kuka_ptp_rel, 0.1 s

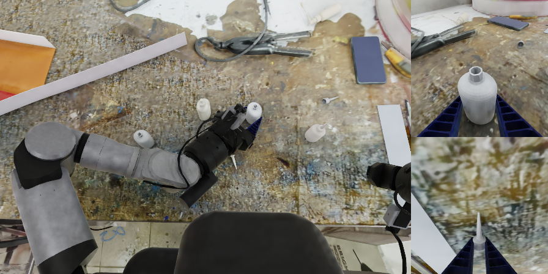R joints -10 -150 37 -141 70 -17 -52, 254 -384 15, 19 -3 -98, 21 98 1, 16. L joints -86 52 -98 -129 -14 55 -15, 412 -77 33, 67 -67 -31, -70 -71 0, 43. Camera 150 4 725, 27 7 -96, 2 -100 -7

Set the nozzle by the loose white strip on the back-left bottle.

R: PTP_REL {A1 -4.65, A2 0.45, A3 0.87, A4 0.68, A5 -4.19, A6 -4.54, A7 -3.09}
R: GRIP(0.0)
L: PTP_REL {A1 -1.79, A2 0.95, A3 0.72, A4 -1.66, A5 3.37, A6 1.54, A7 0.47}
L: GRIP(0.0)
